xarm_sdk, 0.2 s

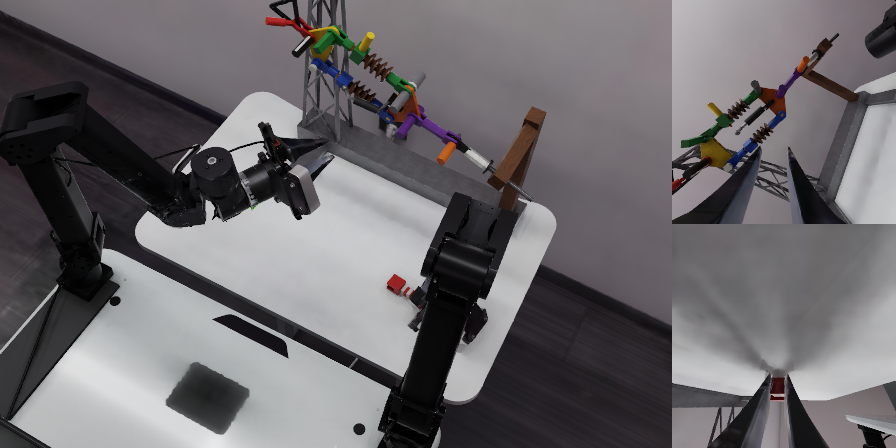R 278 -202 17, 9 48 -87, -99 17 -1, 14. L 291 -2 298, 84 -53 8, -17 -40 -90, 29. Camera -399 -397 1233, 51 27 -82, 48 -88 0
right.set_servo_cartesian([277.9, -201.6, 17.0, -179.0, 29.2, -99.1])
right.set_gripper_position(133)
left.set_servo_cartesian([290.9, -2.5, 298.0, -84.9, -25.4, -124.3])
left.set_gripper_position(280)

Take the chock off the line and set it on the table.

right.set_servo_cartesian([272.9, -202.2, 15.2, -180.4, 29.1, -100.1])
right.set_gripper_position(0)
left.set_servo_cartesian([290.8, -2.6, 297.8, -84.9, -25.4, -124.4])
left.set_gripper_position(295)
